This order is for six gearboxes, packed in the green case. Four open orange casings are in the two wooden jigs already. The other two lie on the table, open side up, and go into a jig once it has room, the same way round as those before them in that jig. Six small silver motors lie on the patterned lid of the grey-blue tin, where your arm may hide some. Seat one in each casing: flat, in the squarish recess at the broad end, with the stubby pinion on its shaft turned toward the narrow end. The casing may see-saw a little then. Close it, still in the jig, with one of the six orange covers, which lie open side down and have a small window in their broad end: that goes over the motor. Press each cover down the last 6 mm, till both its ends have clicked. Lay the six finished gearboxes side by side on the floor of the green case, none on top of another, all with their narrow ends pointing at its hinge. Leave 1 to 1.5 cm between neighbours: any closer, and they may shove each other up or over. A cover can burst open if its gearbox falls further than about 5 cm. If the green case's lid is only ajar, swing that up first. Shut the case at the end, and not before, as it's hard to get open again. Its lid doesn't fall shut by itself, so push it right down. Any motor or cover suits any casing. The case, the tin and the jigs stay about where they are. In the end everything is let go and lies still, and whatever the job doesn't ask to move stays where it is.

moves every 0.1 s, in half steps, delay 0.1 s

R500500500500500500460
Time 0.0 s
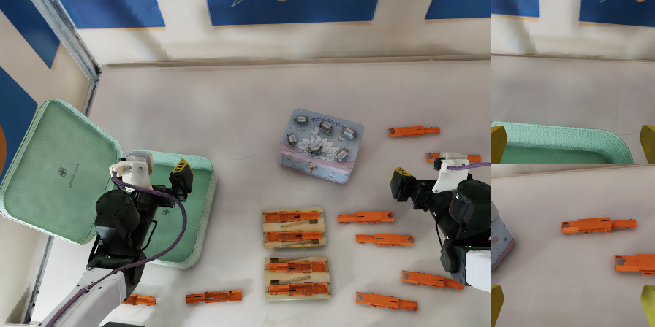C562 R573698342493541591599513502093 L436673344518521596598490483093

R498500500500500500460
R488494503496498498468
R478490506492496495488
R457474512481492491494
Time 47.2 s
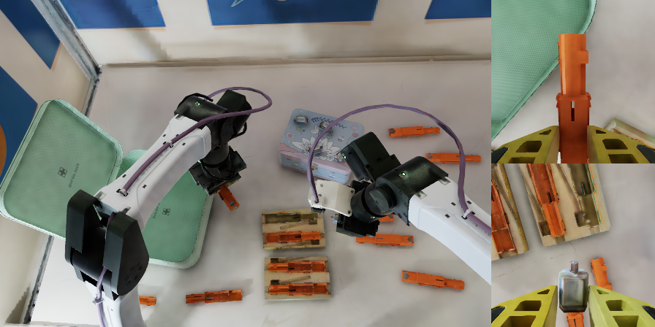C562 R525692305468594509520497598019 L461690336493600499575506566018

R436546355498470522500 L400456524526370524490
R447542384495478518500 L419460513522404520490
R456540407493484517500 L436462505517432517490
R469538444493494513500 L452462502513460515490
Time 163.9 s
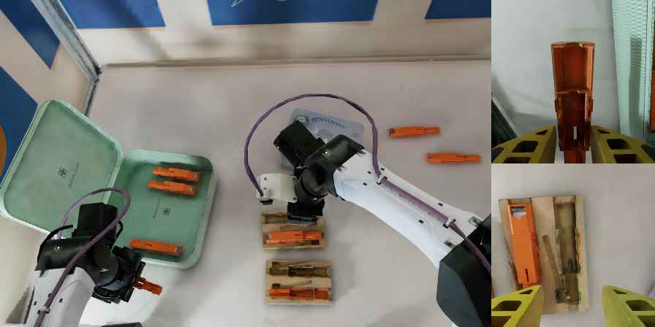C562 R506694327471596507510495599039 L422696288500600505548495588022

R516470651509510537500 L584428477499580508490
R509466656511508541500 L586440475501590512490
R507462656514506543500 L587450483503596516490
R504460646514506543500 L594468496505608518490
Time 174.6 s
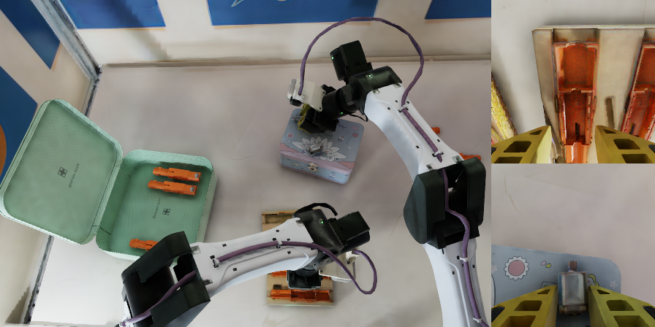C562 R511695376440577522526493596019 L505709290494600499493499400029

L494472495498500502500
R502492498 L492452495498500504504
R504484498 L490434497
R507464489 L489442515498498498500
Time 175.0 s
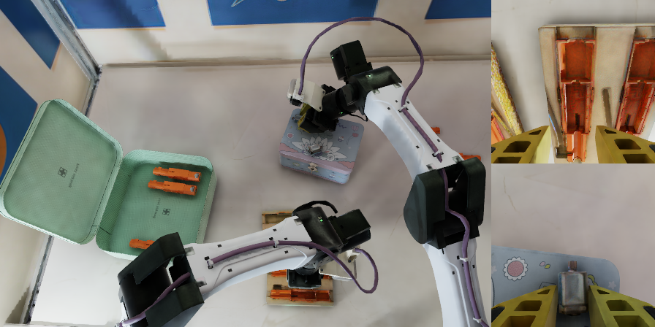C562 R511695376440576522526493596019 L506704291495600500493499400032

R511446481 L482460530497498492500
R512440479 L477478560496494480500
R512440479 L479488582498496470500
R511460483 L486500579499498466500
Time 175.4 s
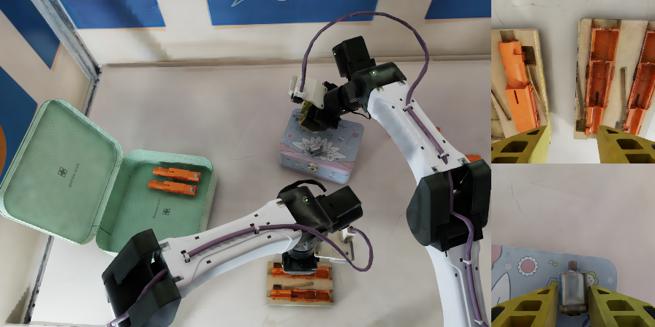C562 R512688374439576523526492596019 L502697300504600500500500400032

R509482487 L502508570499502466500
R507496491 L517522539500508474500
R507502493494500498500 L523530516501510482500
R507502493494500498500 L522528500499510488500
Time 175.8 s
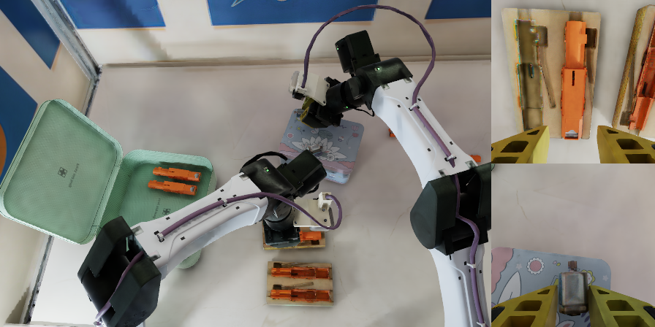C562 R512686374439576524526491596019 L499698310515599500504500400032

R507502493 L520520496499508492500
R506502498 L518514497500508494500
R504506498 L514514495500508496500
R500506500 L512516495500506496500
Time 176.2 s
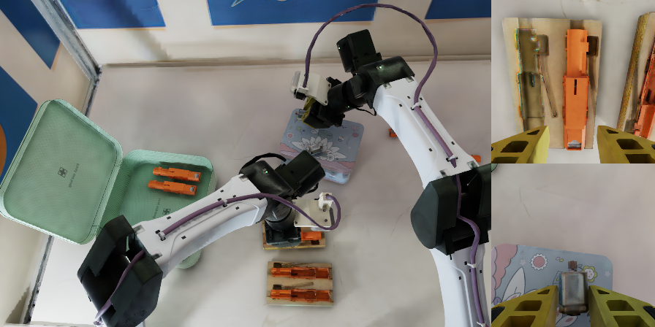C562 R513685373440576523527492596019 L500699310517599500502500400032

R498510500 L511516493498506496500
R498512500 L510514495
R498510500 L506510498
R498512500 L504510498
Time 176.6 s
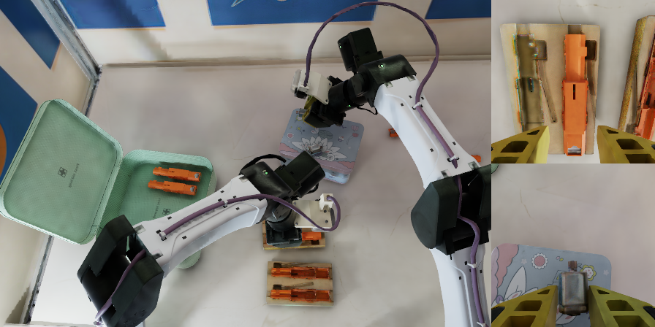C562 R513684373440576523527492596019 L502699310520598500501500400032

R498512500 L500510496
R498512500 L498510496
R498512500 L498508496
R498512500 L498506498
